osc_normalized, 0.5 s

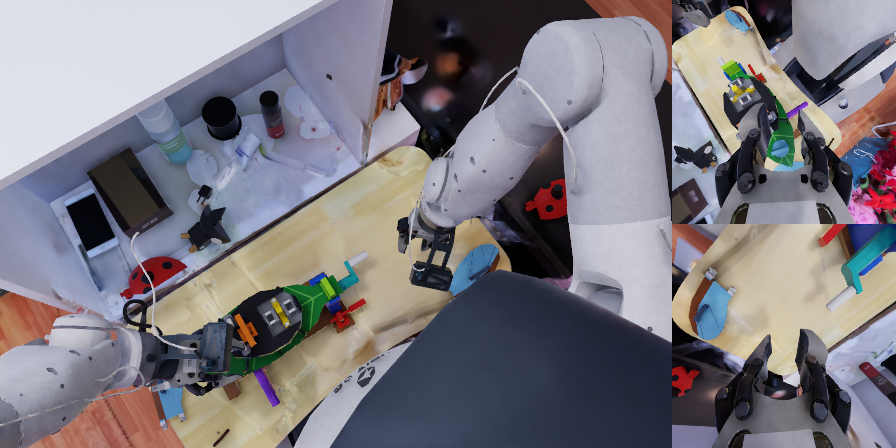R 281 -248 109, 0 22 -98, 70 70 15, 33. L 264 140 234, -44 -63 -64, -83 56 0, 37. Camera 131 39 1150, 25 -17 -95, -57 -82 0

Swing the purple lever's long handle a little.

[-0.134, -0.166, -0.042, -0.052, 0.028, -0.246, 0.46, -0.051, 0.032, -0.034, -0.041, 0.162, 0.190, 0.41]
